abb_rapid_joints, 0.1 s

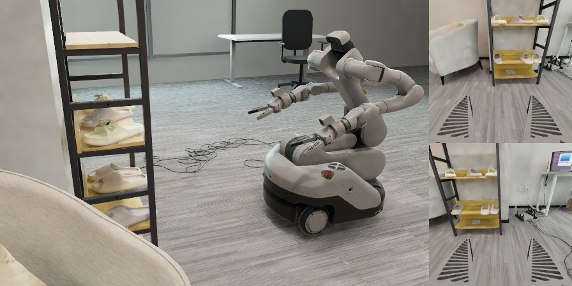R joints -127 4 8 -164 5 -16 7, 342 -255 564, 94 1 -33, 1 -100 0, 119. L joints 128 -2 -8 -163 -5 18 -6, 330 253 531, 92 -2 -40, -2 -100 0, 119. Base. Head 0 30. Camera 1220 1719 1174, -29 -89 -34, -95 31 0
T_ROB_R: MoveAbsJ [-127.5,4.2,7.8,-164.4,4.6,-16.3,6.8], vmax, fine, tool0;
T_ROB_R: g_MoveTo 118.7;
T_ROB_L: MoveAbsJ [128.1,-2.5,-8.2,-162.8,-4.8,18.0,-6.3], vmax, fine, tool0;
T_ROB_L: g_MoveTo 119.0;
Set_base [0.0,0.0,0.0];
Set_head [0.0,30.0];

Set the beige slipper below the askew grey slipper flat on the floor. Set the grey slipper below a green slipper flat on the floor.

T_ROB_R: g_MoveTo 118.6;
Set_base [9.8,0.7,0.1];
